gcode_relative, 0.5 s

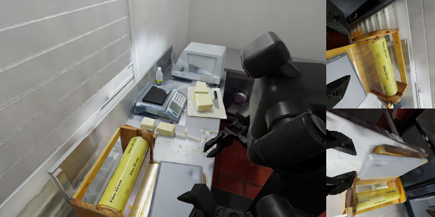R 178 -89 81, 61 67 -42, 48 11 87, 43. L 269 343 259, 79 -19 -59, -25 -97 -2, 95. Camera 199 601 888, 26 -75 -61, -94 -33 1

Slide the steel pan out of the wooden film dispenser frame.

T1 G91 G1 X-20.2 Y17.9 Z-2.8 A-11.6 B-7.6 C6.1 S41.9
